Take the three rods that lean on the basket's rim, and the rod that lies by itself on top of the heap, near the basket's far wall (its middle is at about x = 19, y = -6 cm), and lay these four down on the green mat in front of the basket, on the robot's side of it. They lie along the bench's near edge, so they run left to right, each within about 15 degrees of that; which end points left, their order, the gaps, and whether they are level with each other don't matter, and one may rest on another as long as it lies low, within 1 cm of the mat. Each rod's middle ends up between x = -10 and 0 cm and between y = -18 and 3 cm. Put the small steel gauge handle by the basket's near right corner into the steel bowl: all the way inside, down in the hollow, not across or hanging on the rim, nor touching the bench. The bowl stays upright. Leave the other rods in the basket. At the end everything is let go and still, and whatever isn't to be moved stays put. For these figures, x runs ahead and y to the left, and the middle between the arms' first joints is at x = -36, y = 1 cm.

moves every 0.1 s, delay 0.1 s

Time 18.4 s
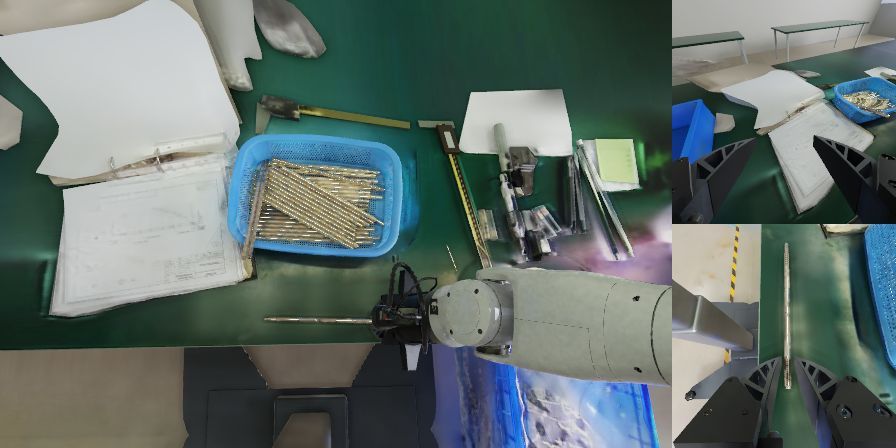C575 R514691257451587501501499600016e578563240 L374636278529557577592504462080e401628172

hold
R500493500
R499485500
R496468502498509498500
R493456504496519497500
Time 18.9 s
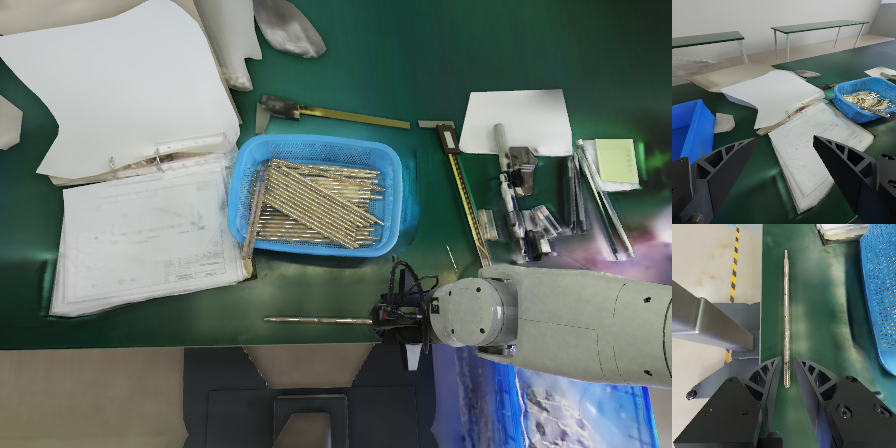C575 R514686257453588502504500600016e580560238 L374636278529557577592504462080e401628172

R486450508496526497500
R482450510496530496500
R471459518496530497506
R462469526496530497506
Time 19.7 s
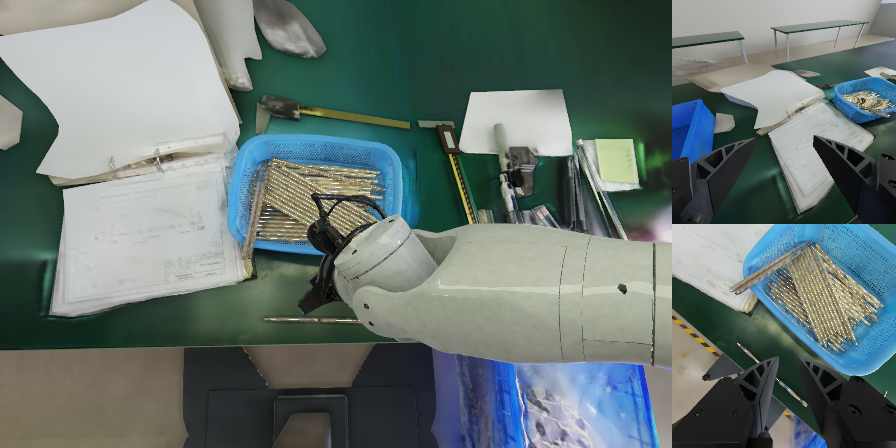C575 R492662275477595520580507559024e569555246 L374636278529557577592504462080e401628172

R446499542496529495505e434518530
R445500542496531495505
R451505537496528496505
R458510531496524497500
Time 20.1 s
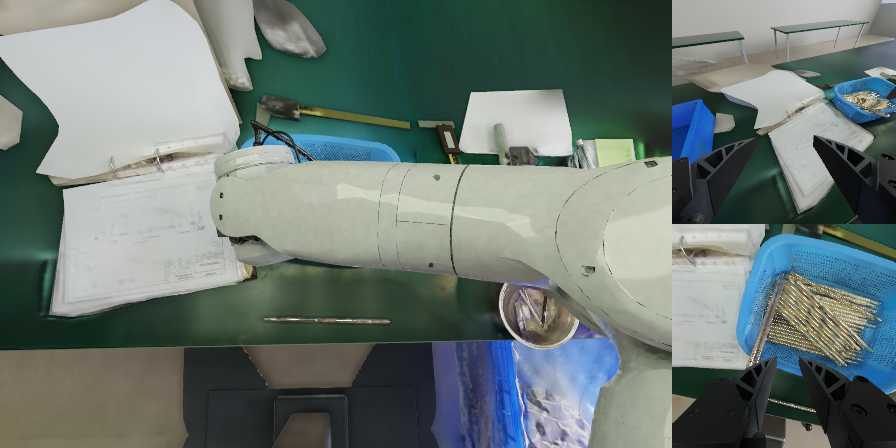C575 R472662292494598519598503518029e543562258 L374636278529557577592504462080e401628172

R474512520497517497500e463533501
R483510512499510499500e479531498
R491507503499505501500
R497501501
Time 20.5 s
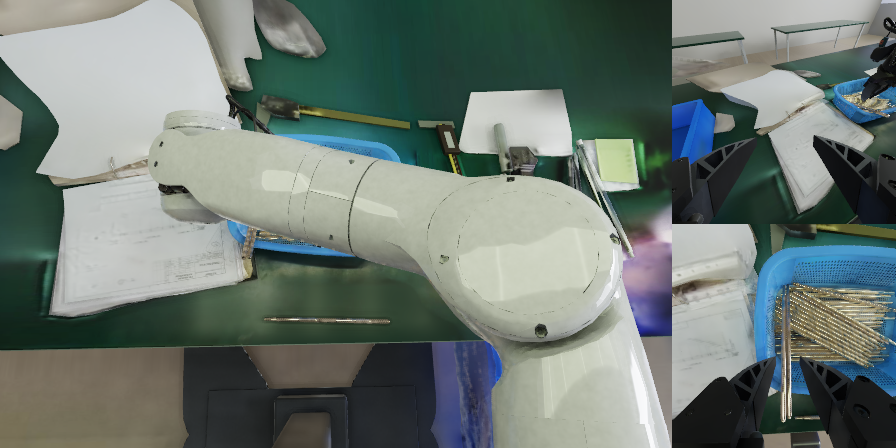C575 R462666299501599516600500496030e528572259 L374636278529557577592504462080e401628172

hold
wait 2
R500506501
R501512503
R501519503499499499500
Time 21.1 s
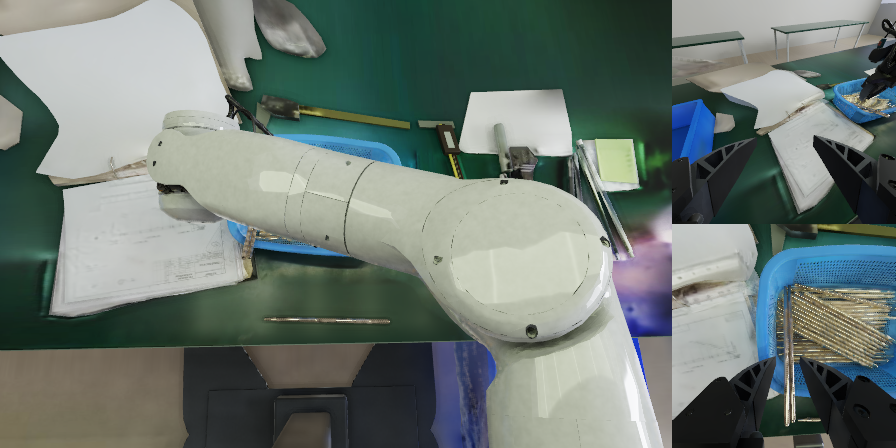C575 R462667300500599517600500496030e527574259 L374636278529557577592504462080e401628172

R502522503e494523495
R501520502e497523495
R499516500
R499512502
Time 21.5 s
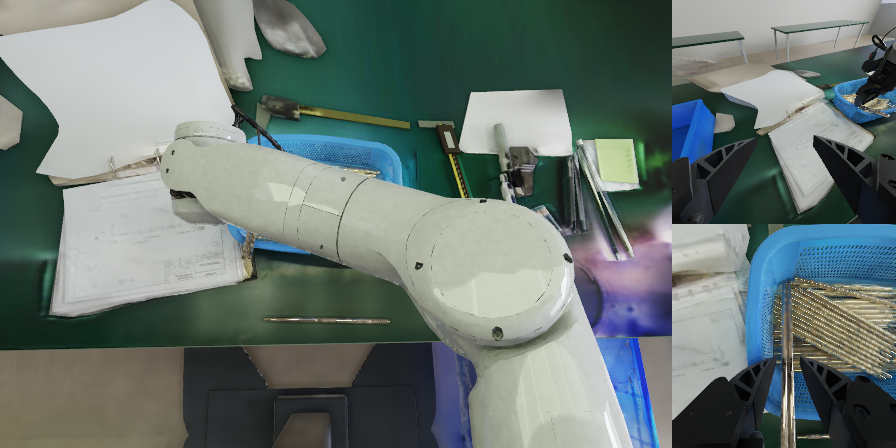C575 R462675301501599516600499496030e525581257 L374636278529557577592504462080e401628172

R499511501
R500508500
R501503500
R500501500500499500469
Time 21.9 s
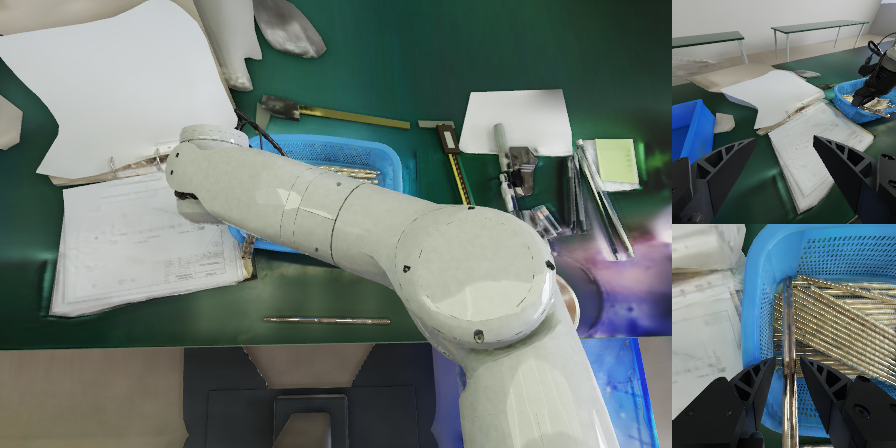C575 R462679302501599516600500496030e524583257 L374636278529557577592504462080e401628172

R500501500500499500469
R500500500500500500482
R500500500500500500487
R500500500500500500487
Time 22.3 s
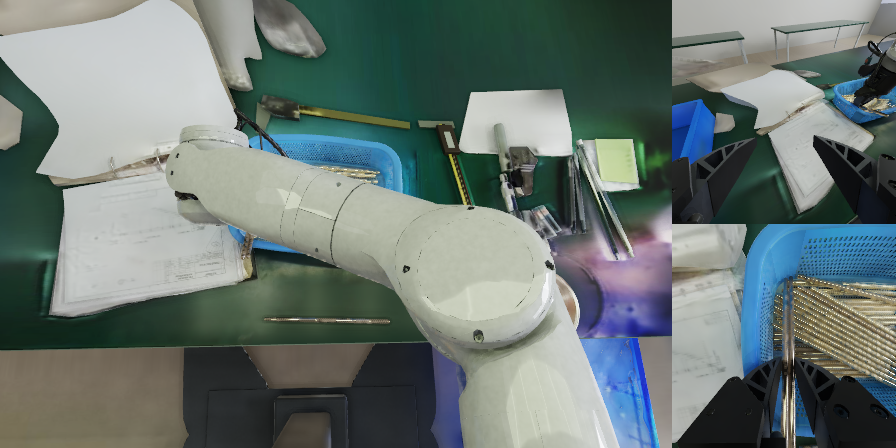C575 R462679302501599516600499497014e524583257 L374636278529557577592504462080e401628172

R500500500500500500487
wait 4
R500495499503499500490
R500489498506499500490
R501477495514497500490
R502468494520496500490
R507473486515487501490
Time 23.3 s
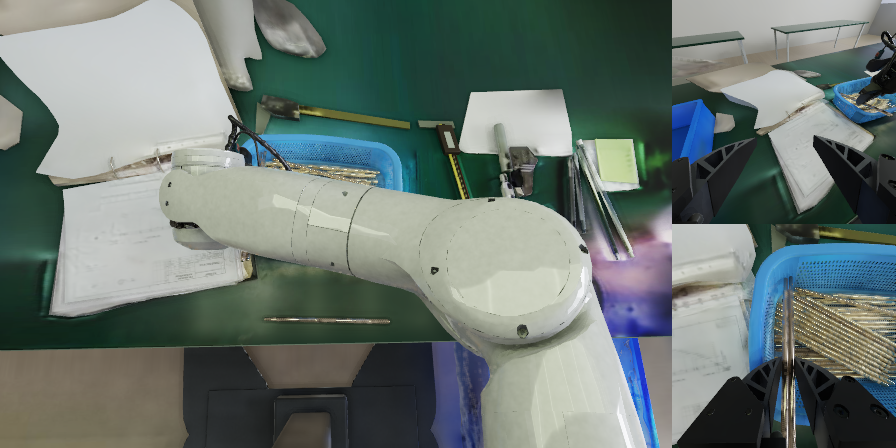C575 R462672301501595531600500498014e530579258 L374636278529557577592504462080e401628172

R512481482510481501490
R521490478506475501490
R525496473503470502490
R530500472502470502490
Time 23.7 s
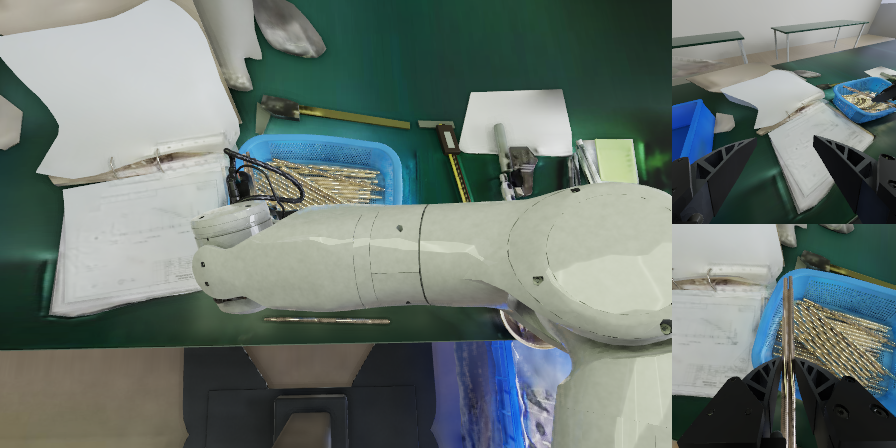C575 R467666293486590542595501530014e545571257 L374636278529557577592504462080e401628172

R530500472502470501490
R530500472502470501490
R530500473502470502490
R532501472502470501490
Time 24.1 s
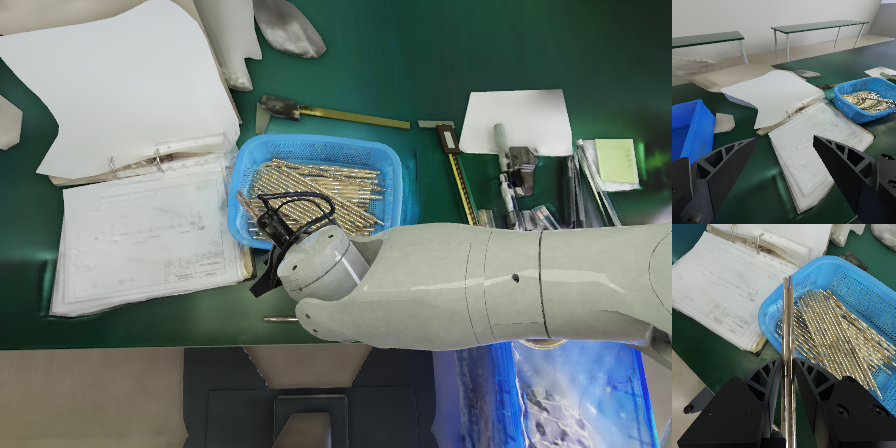C575 R477666282465587533571502570014e563564251 L374636278529557577592504462080e401628172

R532501471502470501490
R529504474501470502490
R527507477502471502490
R523513483502477500490e511499491
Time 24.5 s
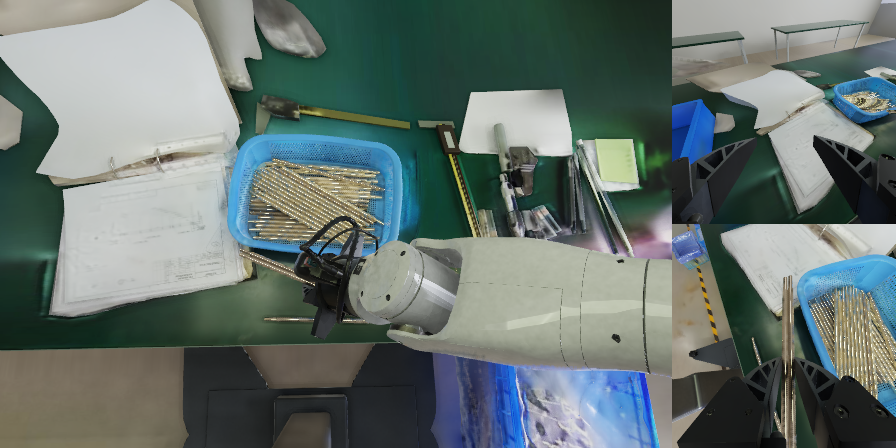C575 R488667269450585515531501595014e575559243 L374636278529557577592504462080e401628172

R519517486501481499490e505503496
R512529490500487499490
R510541493500493498490
R505542494500495498490
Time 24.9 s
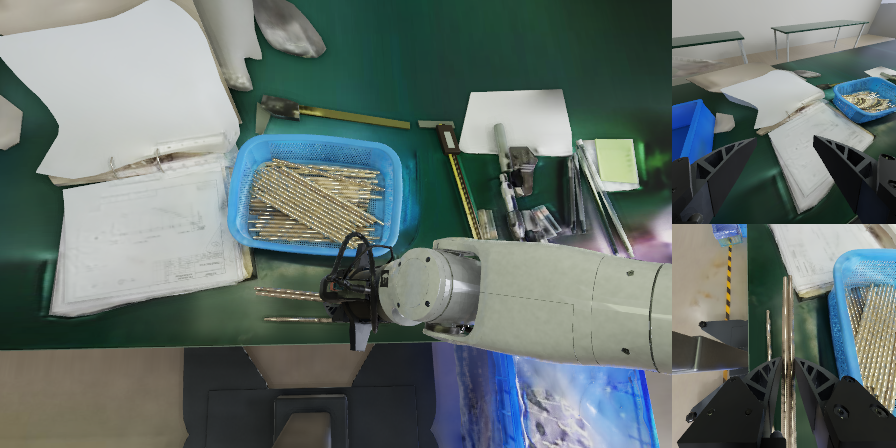C575 R495677264448586504507499600014e575561242 L374636278529557577592504462080e401628172

R503537497500495498490
R501525499500497499490
R500515500
R499506500
